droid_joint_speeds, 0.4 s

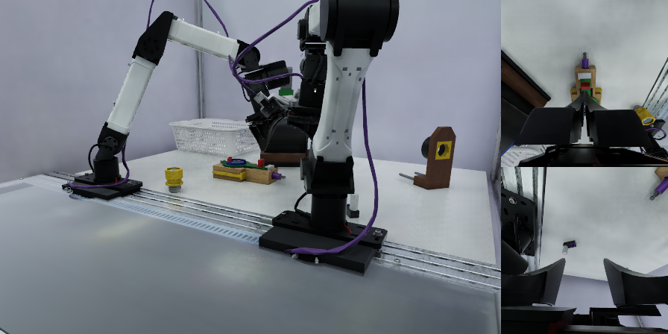R joints 30 65 55 -76 -6 -86, 163 -229 140, 3 13 -99, 89 45 8, 82. L joints -46 116 97 -55 16 44, 285 -19 106, 0 -39 -92, -100 2 -1, 0. Camera -598 -497 284, 83 50 -23, 51 -86 0

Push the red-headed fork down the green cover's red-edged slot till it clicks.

[0.31, -0.28, -0.51, 0.07, 0.48, 0.10, 0.03, -0.01, 0.00, -0.02, 0.02, 0.00, 0.01, 1.00]
